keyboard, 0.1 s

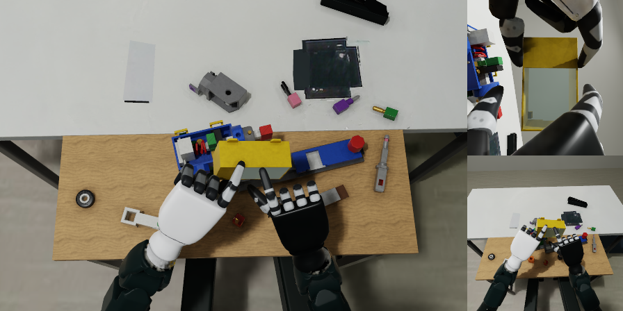R 44 774 199, -54 -6 84, 17 -98 4, 86, tips 13 44 188, 31 144 187, 7 87 132, -14 98 127, -34 112 121. L 0 761 206, 65 16 74, 20 -98 3, 66, tips 8 86 191, -3 153 195, 15 94 146, 37 102 140, 57 114 131. Camera 1017, 0 96 29, 100 0 0

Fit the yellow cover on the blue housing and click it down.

R> w4 z5 L> x46
